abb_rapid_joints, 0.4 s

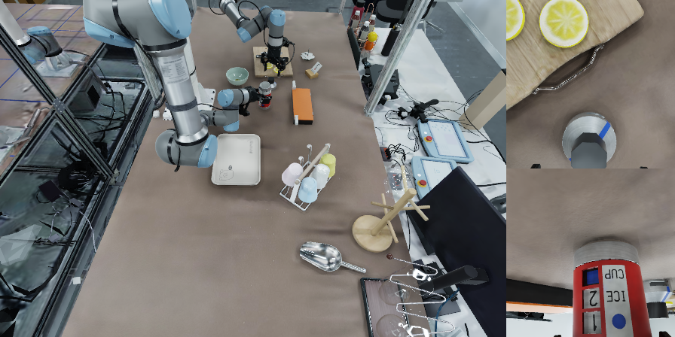R joints 13 -59 76 -7 65 -156, 415 13 85, 61 67 -42, -74 68 1, 87. L joints -37 -120 -99 -94 -118 236, 448 190 94, -2 -6 -100, 86 -50 1, 87. Camera 413 -1138 1000, -3 58 -81, 100 6 0
T_ROB_R: MoveAbsJ [13.3,-58.9,76.4,-7.3,65.2,-156.2], vmax, fine, tool0;
T_ROB_R: g_MoveTo 87.1;
T_ROB_L: MoveAbsJ [-37.4,-120.4,-98.8,-93.9,-117.8,236.5], vmax, fine, tool0;
T_ROB_L: g_MoveTo 86.8;

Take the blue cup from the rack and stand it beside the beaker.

T_ROB_R: MoveAbsJ [10.9,-67.2,90.0,-12.4,62.8,-156.7], vmax, fine, tool0;
T_ROB_R: g_MoveTo 86.9;
T_ROB_L: g_MoveTo 87.6;
